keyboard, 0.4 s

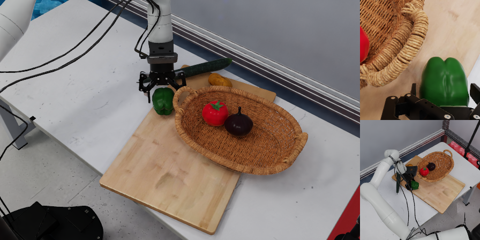R -56 919 887, 2 94 -34, -100 0 -5, 89. Camera 971, 0 75 66, 100 0 0

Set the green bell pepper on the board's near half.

> r16 w6
